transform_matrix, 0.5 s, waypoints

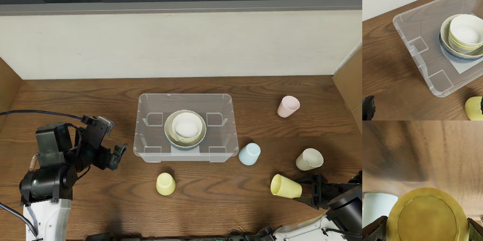R 174 -411 71, 22 64 -73, -95 31 -1, 61. L 290 214 287, 67 -38 -64, -49 -87 0, 92. Camera 21 20 883, 49 -2 -87, -3 -100 1
right matrix: -0.226 -0.950 0.216 0.174 -0.699 0.313 0.644 -0.411 -0.679 -0.006 -0.734 0.071; gripper: 0.061
left matrix: 0.558 -0.492 0.668 0.290 -0.312 -0.871 -0.380 0.214 0.769 0.004 -0.640 0.287; gripper: 0.092

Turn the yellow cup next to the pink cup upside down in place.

right matrix: 0.095 -0.983 0.156 0.246 -0.952 -0.044 0.302 -0.425 -0.290 -0.178 -0.940 0.118; gripper: 0.057
left matrix: 0.558 -0.491 0.669 0.290 -0.311 -0.871 -0.380 0.214 0.769 0.004 -0.639 0.287; gripper: 0.093
